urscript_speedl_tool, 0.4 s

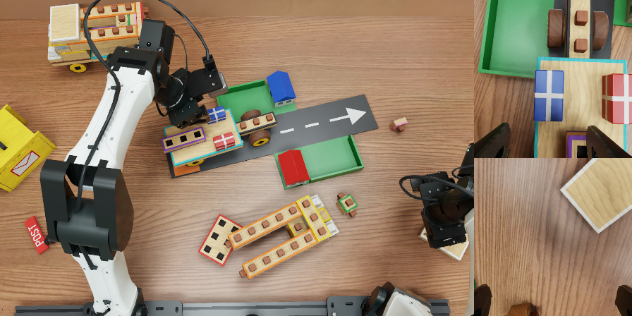R 384 794 170, 6 99 14, 20 12 -97, 87. L -72 762 385, 46 88 13, 33 -3 -94, 54. Camera 899, 0 94 34, 100 0 0

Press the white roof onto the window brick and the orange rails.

speedl(in_tool([0.153, 0.067, 0.073, -0.25, -0.05, 1.45]), a=5) # right
rq_move(17) # right
speedl(in_tool([0.003, -0.001, -0.002, 0.00, 0.00, 0.00]), a=5) # left
rq_move(107) # left
